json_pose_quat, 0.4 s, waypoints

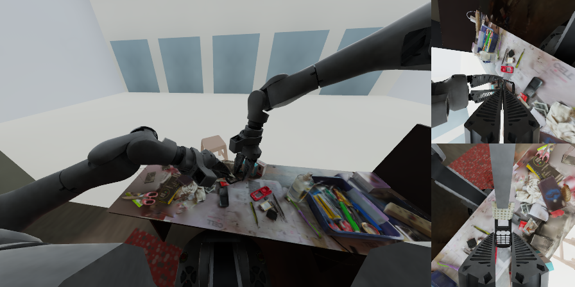R 293 -86 167, -9 14 -99, 86 51 0, 45. L 251 -16 220, 37 -64 -67, -33 58 -74, 3. Base. Camera -119 24 608, 84 1 -54, 0 -100 -2
{"right": {"position": [0.293, -0.086, 0.167], "rotation": [0.073, -0.495, -0.865, -0.039], "gripper": 0.045}, "left": {"position": [0.251, -0.016, 0.220], "rotation": [0.103, -0.235, 0.884, -0.392], "gripper": 0.003}, "base": [0.000, 0.000, 0.000]}

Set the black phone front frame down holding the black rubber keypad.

{"right": {"position": [0.291, -0.084, 0.167], "gripper": 0.041}, "left": {"position": [0.255, -0.024, 0.214], "rotation": [0.104, -0.238, 0.882, -0.393], "gripper": 0.002}}
